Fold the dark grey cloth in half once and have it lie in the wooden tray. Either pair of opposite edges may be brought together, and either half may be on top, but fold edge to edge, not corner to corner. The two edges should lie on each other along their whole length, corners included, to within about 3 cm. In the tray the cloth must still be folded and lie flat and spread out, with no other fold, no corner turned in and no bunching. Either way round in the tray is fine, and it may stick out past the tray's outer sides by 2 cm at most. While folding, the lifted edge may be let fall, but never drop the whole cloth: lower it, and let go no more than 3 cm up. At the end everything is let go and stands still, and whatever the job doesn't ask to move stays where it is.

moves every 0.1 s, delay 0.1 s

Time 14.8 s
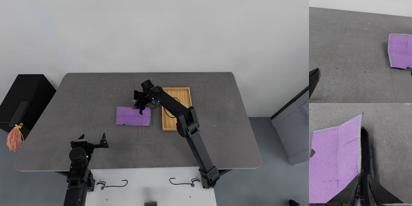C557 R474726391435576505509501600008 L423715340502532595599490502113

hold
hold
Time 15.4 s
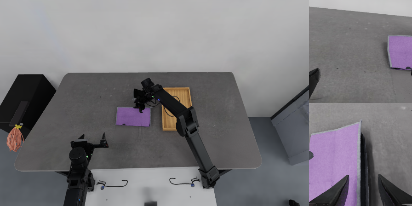C557 R474723393434575506509500600036 L423715340502532595599490502113

R502498502
hold
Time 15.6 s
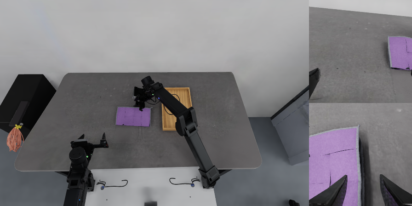C557 R474722394435575506509500600039 L423715340502532595599490502113

hold
hold
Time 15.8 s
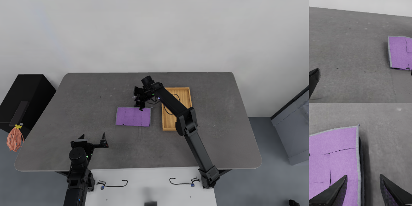C557 R474722394435576505509501600039 L423715340502532595599490502113

hold
hold
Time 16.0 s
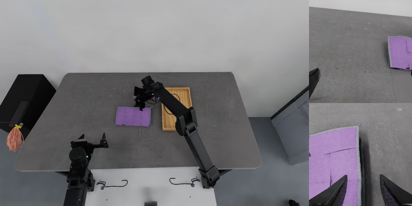C557 R474722394435576505509501600039 L423715340502532595599490502113

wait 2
R500510498500498500500
R499520497500497500500
R498527497500497500500
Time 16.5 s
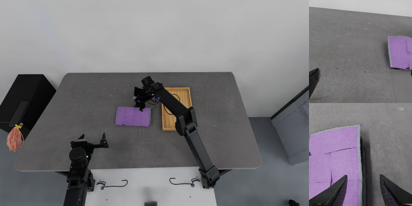C557 R474724394435576504508502600039 L423715340502532595599490502113

R498527498500497500500
R498525499
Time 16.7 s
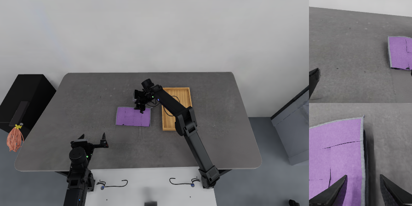C557 R474729393435576502506502600039 L423715340502532595599490502113

R499522500
R499519501
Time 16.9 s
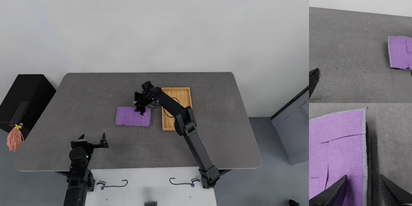C557 R474734392435576501505503600039 L423715340502532595599490502113

R499511501
R500509502
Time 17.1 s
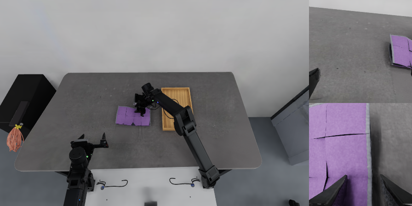C557 R474737392435576501504503600039 L423715340502532595599490502113

R501510501
R501512501
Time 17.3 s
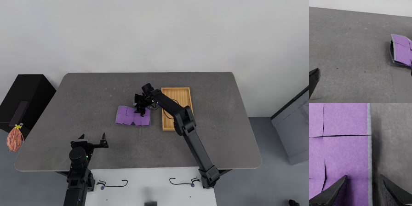C557 R474738392434575501504502600039 L423715340502532595599490502113

R502512501
R503511501
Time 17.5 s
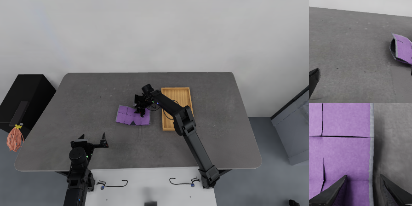C557 R473739392433575501504502600039 L423715340502532595599490502113

R503513501
R504515501
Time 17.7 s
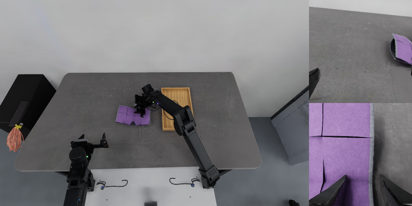C557 R473739392432574501503502600039 L423715340502532595599490502113

R505516500500501497500
R505516500500501496500
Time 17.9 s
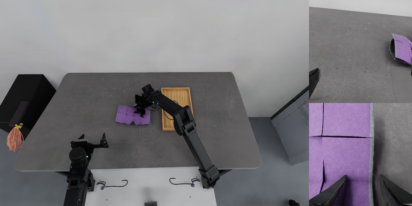C557 R472739393431573501503502600039 L423715340502532595599490502113

R505516500500501495500
R506515499500502494500
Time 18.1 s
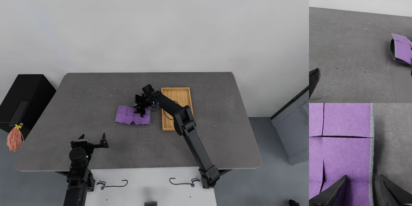C557 R472739393431572500503502600039 L423715340502532595599490502113

R506515499500502494500
R507516499500502494500
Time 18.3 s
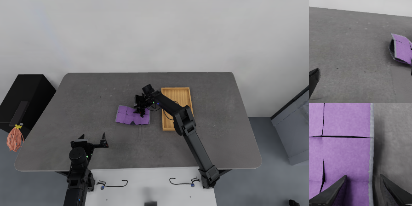C557 R472739393430572500502502600039 L423715340502532595599490502113

R507515499500502494500
R506515499500502494500
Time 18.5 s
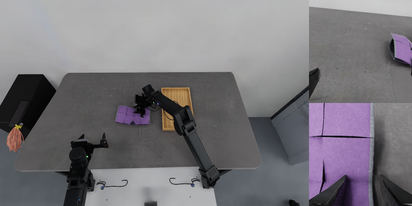C557 R472739393430572501502502600039 L423715340502532595599490502113

R506516499500502494500
R507515499500502494461
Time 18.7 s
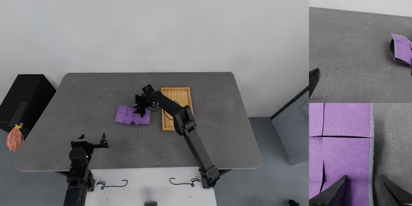C557 R472739393430572501502501600039 L423715340502532595599490502113

R507515499500502494461
R508517501500503493475
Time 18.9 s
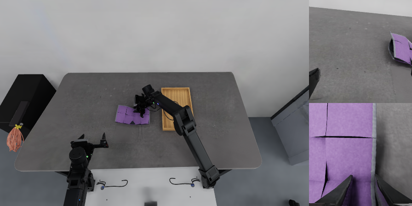C557 R472739393429571501502501600017 L423715340502532595599490502113

R508517497498502493492
R508516497498502493492
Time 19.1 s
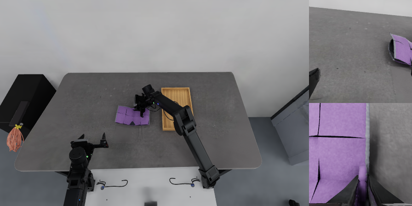C557 R472739394430571502503500600009 L423715340502532595599490502113

R508516497498502493492
R508516497498502493492
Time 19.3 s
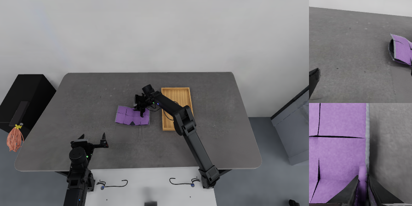C557 R472739394430571502503500600009 L423715340502532595599490502113

R507516497498502494492
R508516497498502494492
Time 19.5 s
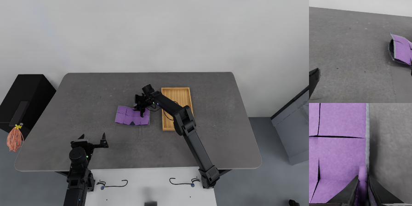C557 R472739394430571502503500600009 L423715340502532595599490502113

R508515497498502494492
R507502497498501494492
R507490497498501494492
R510474497499501495492
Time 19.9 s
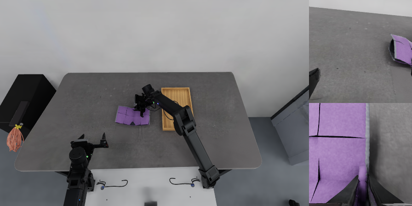C557 R473739393432573501503501600009 L423715340502532595599490502113

R511461497500501497492
R518450498501506499492
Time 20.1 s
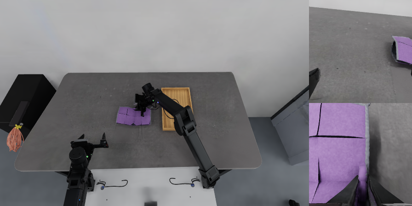C557 R474735392434575500503503600009 L423715340502532595599490502113

R526450499501511499492
R520471501500509499492
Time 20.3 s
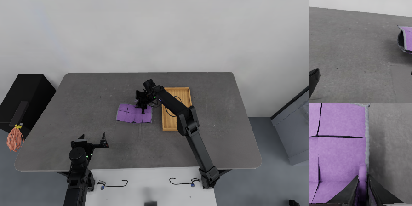C557 R478725392434575503506502600009 L423715340502532595599490502113

R509490502500505499492
R502502500
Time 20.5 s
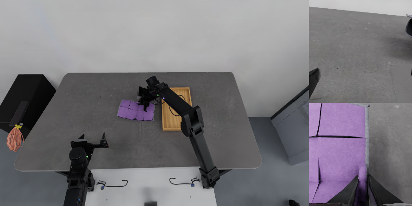C557 R481719392434575507511501599009 L423715340502532595599490502113

R501501500
hold
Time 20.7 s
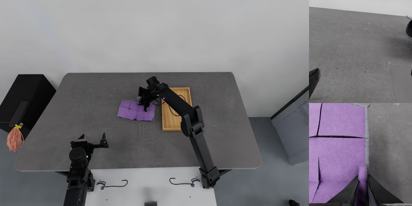C557 R481720392435575507512501599009 L423715340502532595599490502113

hold
R514500501500509499492
R528499502500517499492
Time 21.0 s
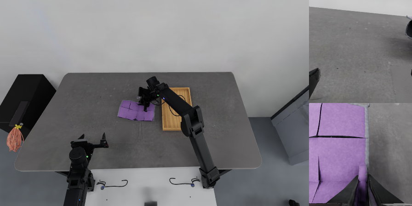C557 R482720392435576507513502599009 L423715340502532595599490502113

R536494508502521500492
R537491512503522501492
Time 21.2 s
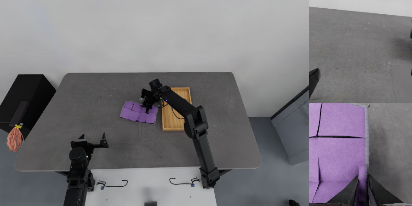C557 R488721391437577513523503597009 L423715340502532595599490502113

R536493510503522501492
R535495508502523501492
